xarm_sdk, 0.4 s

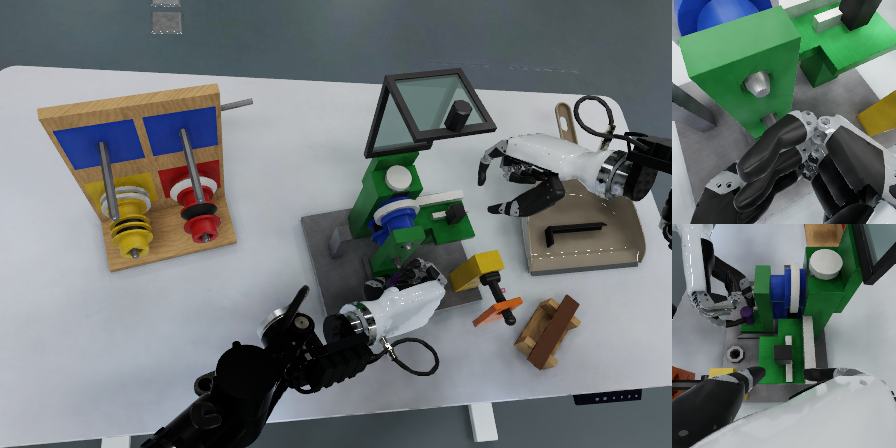R 446 -150 180, -12 63 -77, 98 19 0, 34, tips -34 97 197, -38 155 216, -44 110 161, -64 116 153, -85 122 146. L 357 -43 60, 58 -15 -80, -25 -97 0, 21, tips 40 109 193, 43 167 205, 46 120 151, 68 124 144, 89 128 137. Camera 146 195 762, 39 -19 -90, -7 -98 18
right.set_servo_cartesian([445.8, -149.9, 180.1, 179.9, -39.7, 101.2])
right.set_gripper_position(300)
right.move_thumb(-33.6, 97.1, 197.1)
right.move_index(-37.5, 154.8, 215.6)
right.move_middle(-43.6, 110.2, 160.7)
right.move_ring(-64.3, 115.7, 152.8)
right.move_little(-85.1, 121.5, 145.8)
left.set_servo_cartesian([356.8, -43.5, 60.2, 180.0, -37.0, -14.6])
left.set_gripper_position(189)
left.move_thumb(40.1, 109.2, 193.3)
left.move_index(43.0, 166.9, 205.2)
left.move_middle(46.2, 119.6, 151.4)
left.move_ring(67.6, 124.2, 144.1)
left.move_little(88.6, 127.9, 136.7)

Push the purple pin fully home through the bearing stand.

right.set_servo_cartesian([445.8, -149.9, 180.1, 179.9, -39.6, 101.1])
right.set_gripper_position(340)
right.move_thumb(-33.5, 97.5, 197.0)
right.move_index(-37.6, 154.1, 215.5)
left.set_servo_cartesian([356.5, -44.0, 55.1, 180.1, -37.0, -14.9])
left.set_gripper_position(32)
left.move_thumb(40.1, 109.1, 193.3)
left.move_little(88.5, 127.8, 136.7)
